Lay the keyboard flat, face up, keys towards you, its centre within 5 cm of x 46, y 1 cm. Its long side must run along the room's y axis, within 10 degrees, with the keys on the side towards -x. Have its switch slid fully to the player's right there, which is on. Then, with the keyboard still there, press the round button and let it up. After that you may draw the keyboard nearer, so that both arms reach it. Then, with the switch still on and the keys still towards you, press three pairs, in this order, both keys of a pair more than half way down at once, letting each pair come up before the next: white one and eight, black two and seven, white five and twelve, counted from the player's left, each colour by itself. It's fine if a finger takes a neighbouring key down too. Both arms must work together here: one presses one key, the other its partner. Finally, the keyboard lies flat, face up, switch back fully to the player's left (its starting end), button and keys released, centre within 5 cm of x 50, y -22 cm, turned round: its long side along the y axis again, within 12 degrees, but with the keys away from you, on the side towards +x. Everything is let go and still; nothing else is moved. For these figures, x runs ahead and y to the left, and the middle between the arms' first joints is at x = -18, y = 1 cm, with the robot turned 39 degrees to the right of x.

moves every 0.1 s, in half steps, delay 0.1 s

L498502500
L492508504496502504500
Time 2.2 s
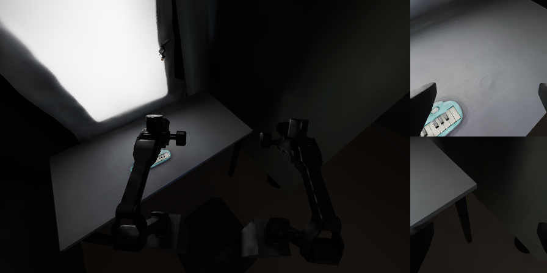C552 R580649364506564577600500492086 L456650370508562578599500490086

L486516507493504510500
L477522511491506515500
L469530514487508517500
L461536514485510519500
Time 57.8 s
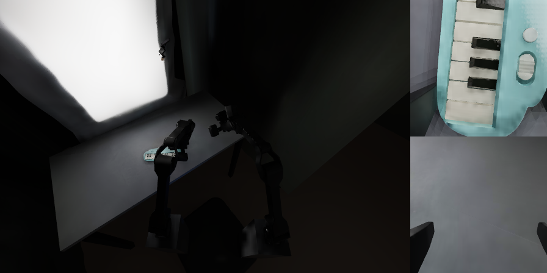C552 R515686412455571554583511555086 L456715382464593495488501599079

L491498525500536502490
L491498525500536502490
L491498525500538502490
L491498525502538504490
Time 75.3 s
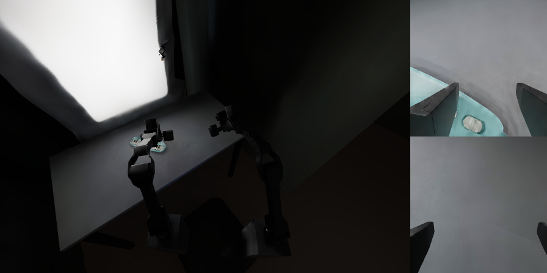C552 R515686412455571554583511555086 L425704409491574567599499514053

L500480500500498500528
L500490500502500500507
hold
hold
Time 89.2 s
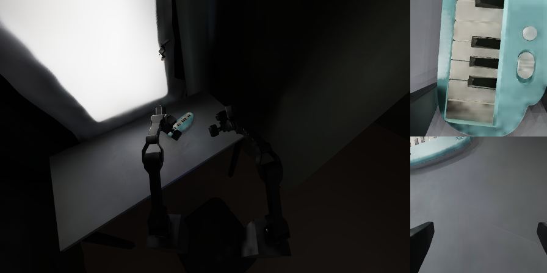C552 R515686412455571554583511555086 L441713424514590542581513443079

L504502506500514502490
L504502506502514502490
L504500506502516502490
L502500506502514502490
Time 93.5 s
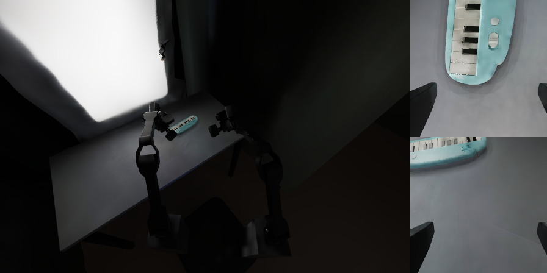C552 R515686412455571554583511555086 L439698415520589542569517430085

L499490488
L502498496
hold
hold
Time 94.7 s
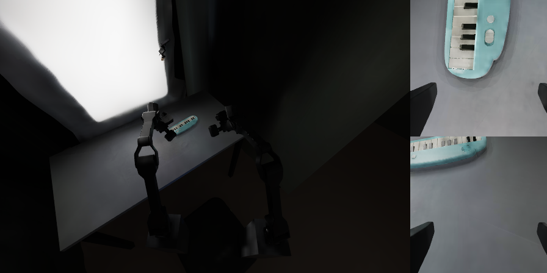C552 R515686412455571554583511555086 L439697414520589541569517430085

hold
hold
hold
hold
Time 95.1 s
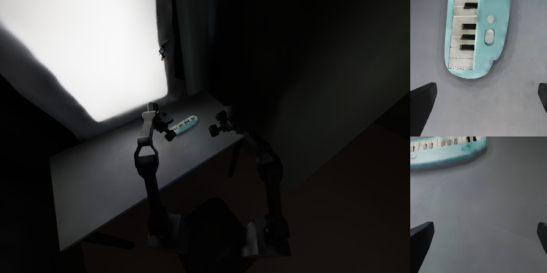C552 R515686412455571554583511555086 L439697414520589541569517430085

done
